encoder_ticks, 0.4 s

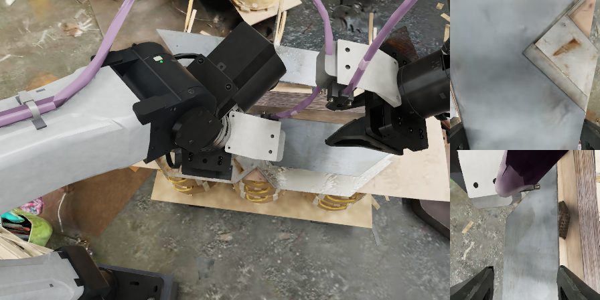R joints 9 84 72 -72 -37 -80, 248 -90 197, -1 61 -79, 100 1 0, 45. L joints -41 82 57 -49 -15 52, 251 70 119, 36 2 -93, -93 2 -36, 75. Camera 50 -5 559, 37 13 -92, 15 -99 -8
2145,3007,2866,1231,1623,1139,45,1584,2980,2695,1488,1878,2639,75

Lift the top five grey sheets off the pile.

2145,3007,2866,1231,1623,1139,45,1585,2980,2706,1494,1880,2640,34
